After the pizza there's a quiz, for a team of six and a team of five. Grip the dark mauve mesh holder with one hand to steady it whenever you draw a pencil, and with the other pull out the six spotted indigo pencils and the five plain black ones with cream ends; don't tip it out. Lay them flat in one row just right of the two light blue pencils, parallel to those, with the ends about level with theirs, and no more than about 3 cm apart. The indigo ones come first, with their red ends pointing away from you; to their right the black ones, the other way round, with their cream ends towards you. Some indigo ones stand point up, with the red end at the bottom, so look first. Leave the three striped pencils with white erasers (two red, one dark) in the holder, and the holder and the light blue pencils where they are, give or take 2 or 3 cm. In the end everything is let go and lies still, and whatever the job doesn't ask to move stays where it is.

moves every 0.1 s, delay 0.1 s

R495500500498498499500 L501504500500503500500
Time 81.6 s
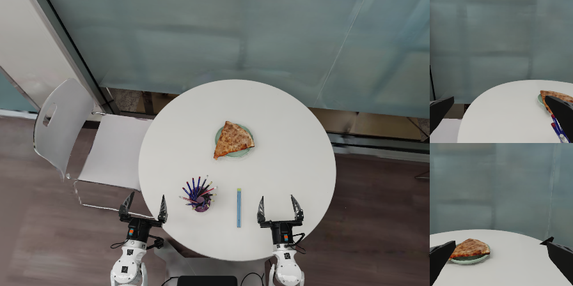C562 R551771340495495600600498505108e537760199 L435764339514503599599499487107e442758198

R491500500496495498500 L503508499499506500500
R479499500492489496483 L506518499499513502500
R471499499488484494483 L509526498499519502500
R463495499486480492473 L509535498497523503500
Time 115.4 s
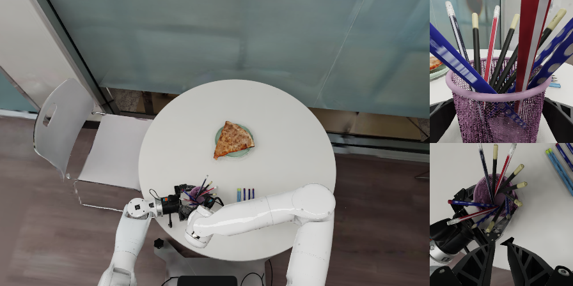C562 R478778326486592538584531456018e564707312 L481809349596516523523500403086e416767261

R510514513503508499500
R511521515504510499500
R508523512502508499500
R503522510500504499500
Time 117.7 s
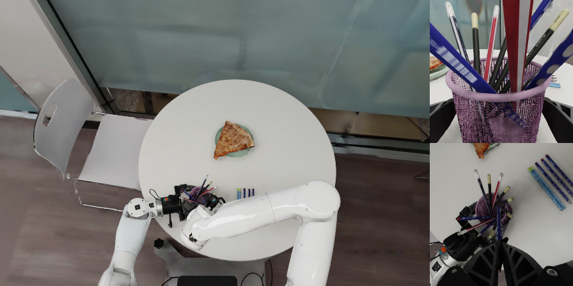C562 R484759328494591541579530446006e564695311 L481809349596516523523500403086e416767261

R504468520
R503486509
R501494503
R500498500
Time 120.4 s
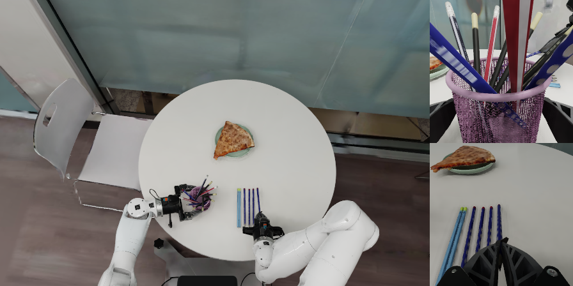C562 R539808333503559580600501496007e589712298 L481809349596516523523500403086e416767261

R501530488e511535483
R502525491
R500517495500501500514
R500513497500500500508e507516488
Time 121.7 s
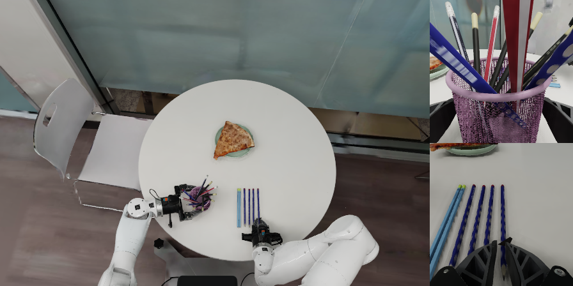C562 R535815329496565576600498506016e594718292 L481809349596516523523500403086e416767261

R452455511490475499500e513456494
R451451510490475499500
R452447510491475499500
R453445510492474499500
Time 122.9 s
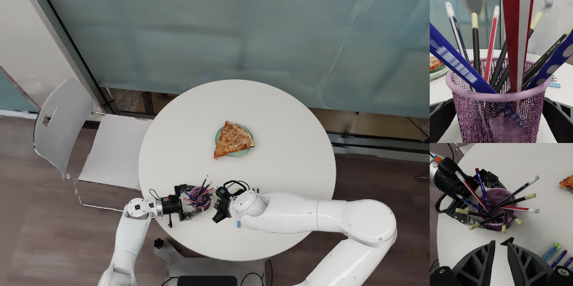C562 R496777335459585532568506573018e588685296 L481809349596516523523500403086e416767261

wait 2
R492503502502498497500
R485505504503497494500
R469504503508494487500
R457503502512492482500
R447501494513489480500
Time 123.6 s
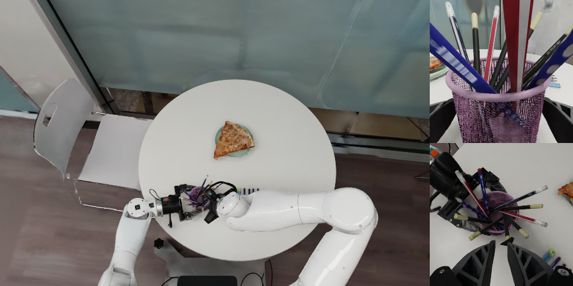C562 R485779336473588539562485577018e571682304 L481809349596516523523500403086e416767261

R449501492513489478500
R456507493512490480500
R464514498511491483500
R483520505507495488500e457517502
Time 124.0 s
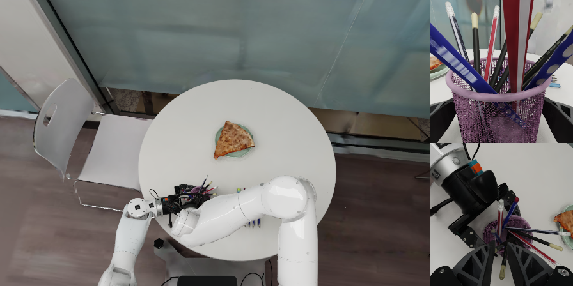C562 R467782334492585552542455579018e540681311 L481809349596516523523500403086e416767261

R498523510505497493500e481519503
R506522511502499496500
R506519508
R504513507
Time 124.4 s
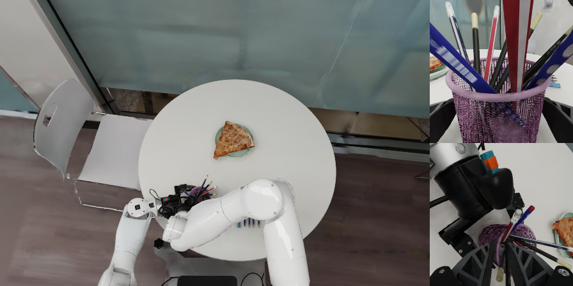C562 R468790338496583555537450578018e531687312 L481809349596516523523500403086e416767261

R503509505
R501504503500500500482
R501502501500500500482
R500501500500500501494
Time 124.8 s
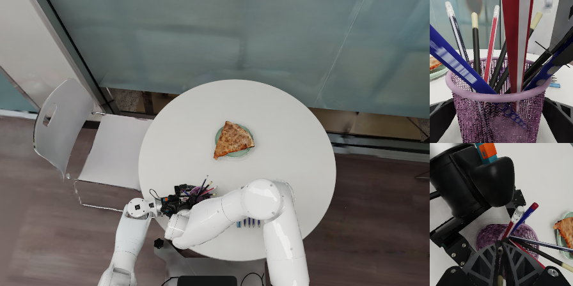C562 R468792339497583556537449578006e531688312 L481809349596516523523500403086e416767261

R500501500500500500495
R500501499500500500495
R500501499500500500495
R495493497
R491486494
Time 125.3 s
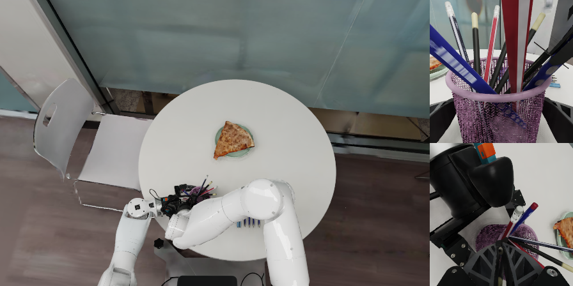C562 R468792339497583556538449578006e531687312 L481809349596516523523500403086e416767261

R483475491
R479469489
R477461490e495486495
R477456491e496484494
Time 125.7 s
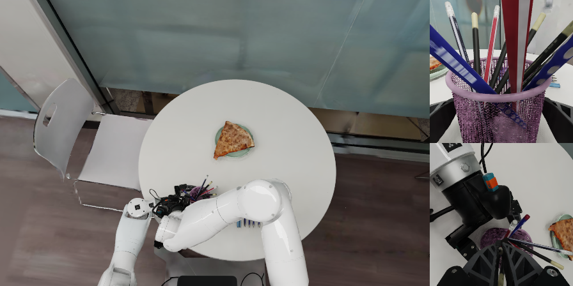C562 R462780334498583555537449578006e530682310 L481809349596516523523500403086e416767261

R487449502503503505495
R497444513505506508495
R510446519506508510495
R515449521508510512495
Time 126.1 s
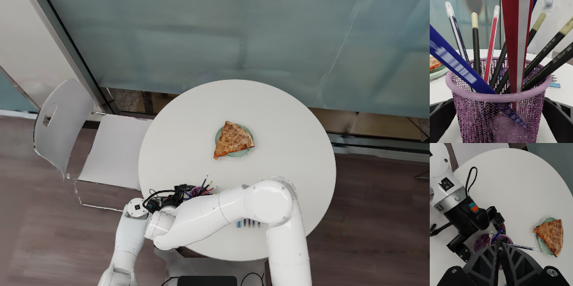C562 R460759337494580560548450572006e534674308 L481809349596516523523500403086e416767261

R515464517506508509495
R510476511504505506495
R505488505502502503495e507490495
R501495501e501492496
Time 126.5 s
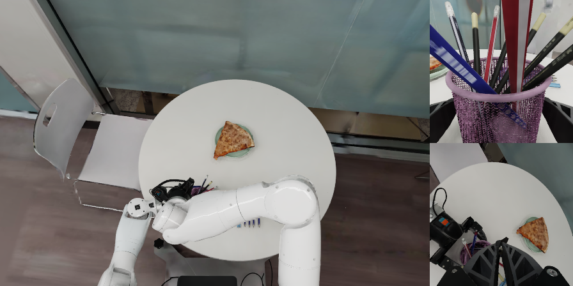C562 R465749343492575565559451564006e542669306 L481809349596516523523500403086e416767261

hold
hold
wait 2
R507497504500500501495
R514494507501501501495
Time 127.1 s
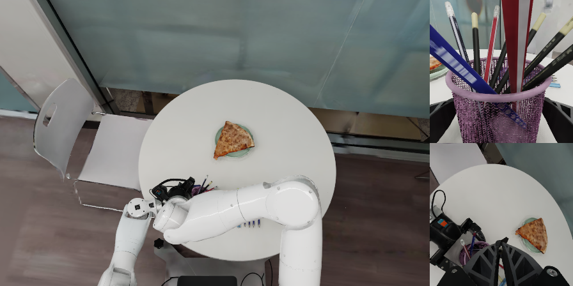C562 R466748343491575565559451565006e546668305 L481809349596516523523500403086e416767261

R533491515502503503495
R547491520503504505495
R557502521504507507495
R558513517505508508495
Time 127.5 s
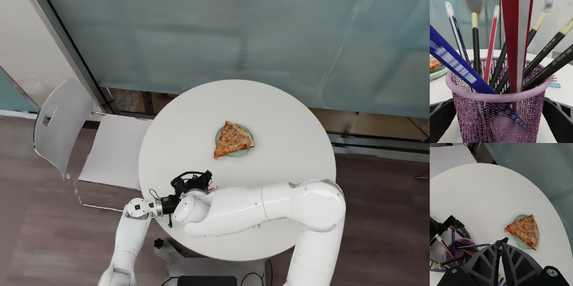C562 R483745351490571570566452558006e562670303 L481809349596516523523500403086e416767261

R558527510505509509495
R556535506505510511495
R554542501505512512495
R552544499505513513495
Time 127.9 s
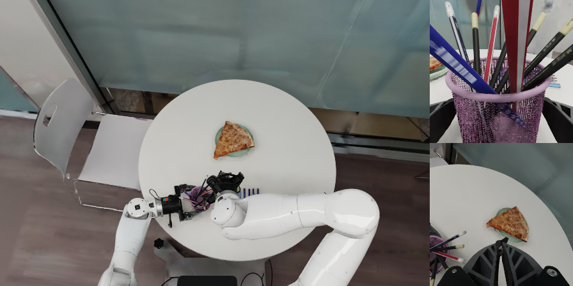C562 R505756356489560579582460542006e582680299 L481809349596516523523500403086e416767261

R550548494505513514495
R551548493506515515495
R550549488507515515495
R551548486508516516495
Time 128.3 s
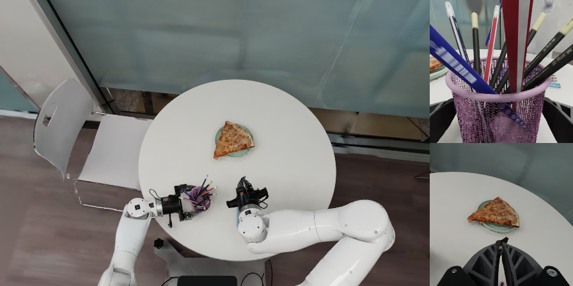C562 R525772355492547588595478520006e594697293 L481809349596516523523500403086e416767261

R549545482507516516495e520545480
R546540481506515515495e517543478
R534534481504511510495
R525529483502507505495
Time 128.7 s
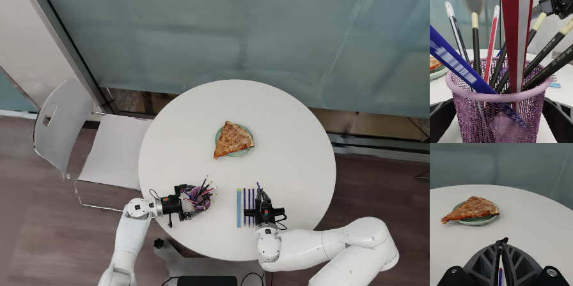C562 R542787348502536593600499499006e600711287 L481809349596516523523500403086e416767261

R511527479496503502495
R505527473491501500495e508514485
R500534470488500500495e507516485
R501543467486500500495
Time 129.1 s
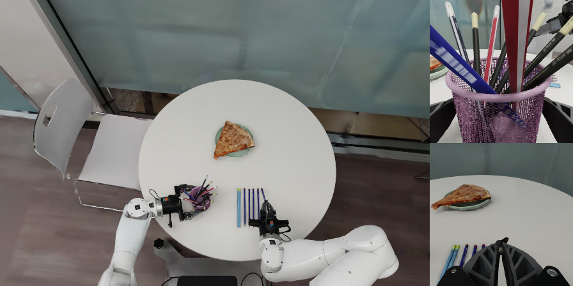C562 R544798339503544590600501496007e601718284 L481809349596516523523500403086e416767261

R501544474487500500494
R501543480487500500494
R501535487491500499494
R502526493496500499494
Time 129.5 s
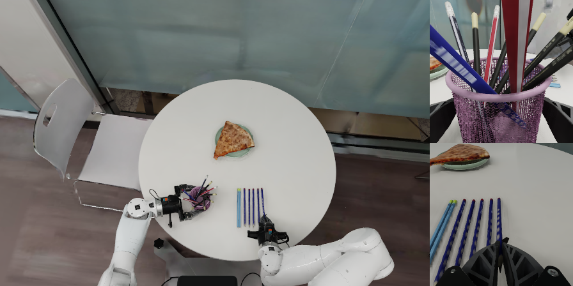C562 R544814330502559581600501497007e600723283 L481809349596516523523500403086e416767261

R501519496498500500514e498512497
R501514497499501500508e499511495
R502507499
R501502500
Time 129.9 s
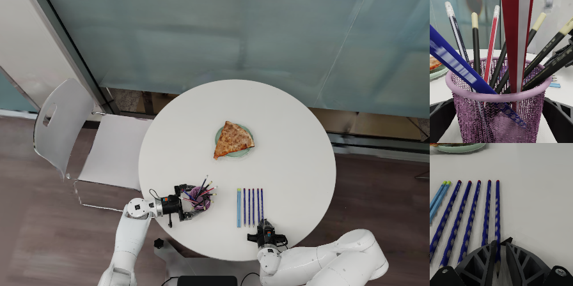C562 R544820329503560580600501496014e599726283 L481809349596516523523500403086e416767261

hold
hold
hold
R498492502500498499500
R497484502499497498500
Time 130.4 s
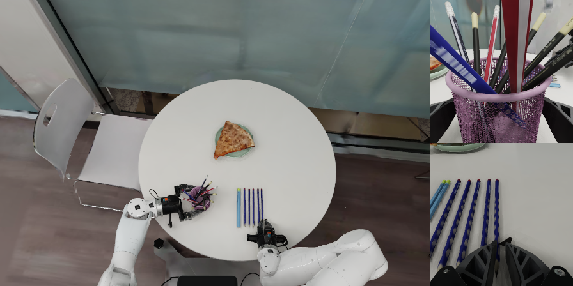C562 R544819329502560580600500497014e600724283 L481809349596516523523500403086e416767261

R482473505495489498505
R468467507492481498505
R460461511492478499500
R458463511491478499500
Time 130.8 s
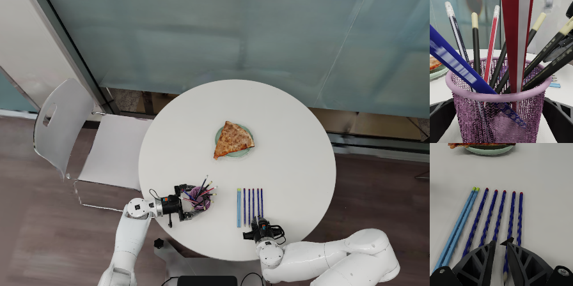C562 R532808330486570570598498522018e603714282 L481809349596516523523500403086e416767261

R457460512492477499500
R458457513492477498500
R460455513492477498500
R460453514493477499500e493474509
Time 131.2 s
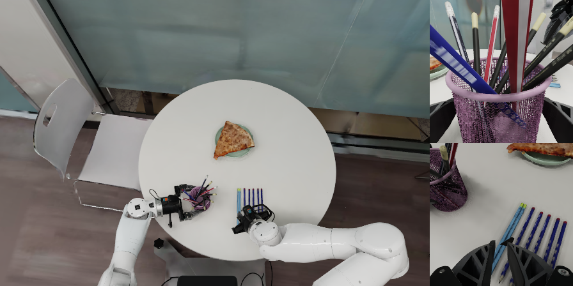C562 R514793333467580549584502554018e602702284 L481809349596516523523500403086e416767261

R463457515493478498500e488477514
R462460515493479498500
R472472513496485499500
R481484512498491500500
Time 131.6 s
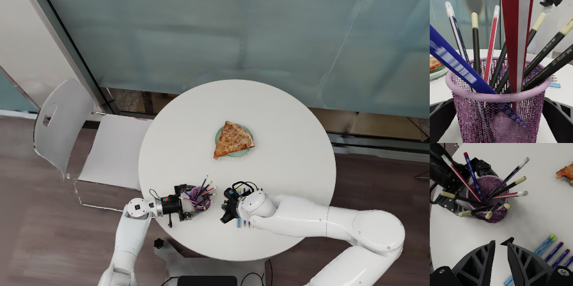C562 R500778337457585529565507576018e597693290 L481809349596516523523500403086e416767261

R492495505499496499500
R498497504
hold
hold
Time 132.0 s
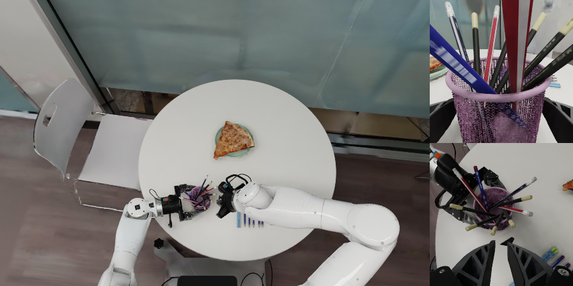C562 R498778338456586526562508578018e594691293 L481809349596516523523500403086e416767261

hold
R495502506499498501500
R489503512498495503500
R481505521497490505500
R474507527496487507500
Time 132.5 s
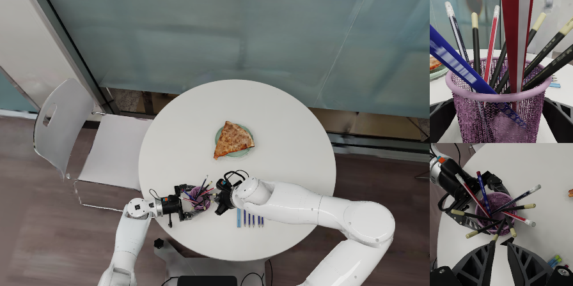C562 R492778342450584519554513583018e589692297 L481809349596516523523500403086e416767261

R470505529496485509500
R467503527496483510500
R464501523495483510500
R462499519495482510500
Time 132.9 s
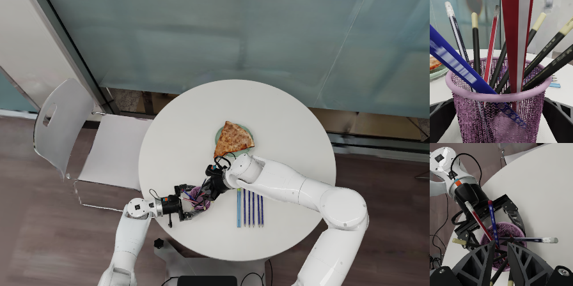C562 R478779351436576498528526593018e575697306 L481809349596516523523500403086e416767261

R462503511495481510500
R463508505495482510500
R477518498496487507500
R490525495498492505500
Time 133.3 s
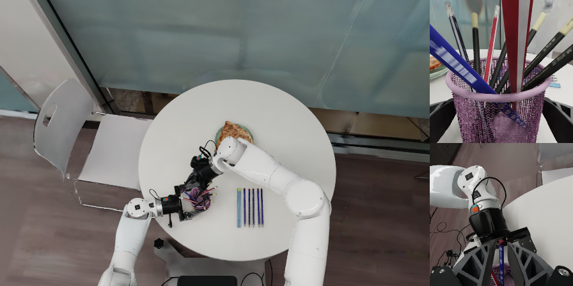C562 R463781352429566475498534594018e559705313 L481809349596516523523500403086e416767261

R497525494499497502500
R499523493
R499515494
R500512494
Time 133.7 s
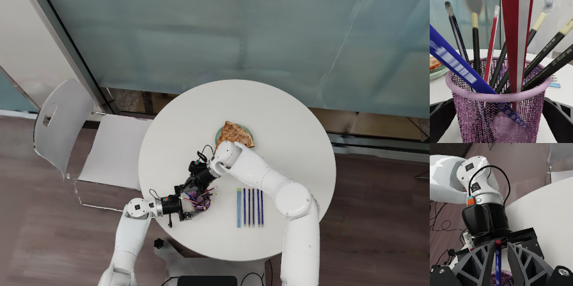C562 R462789350428564473495534594018e554711314 L481809349596516523523500403086e416767261

R500507496500499500482
R500504498499499500482
R500502499499500500494
R500502499500500499495
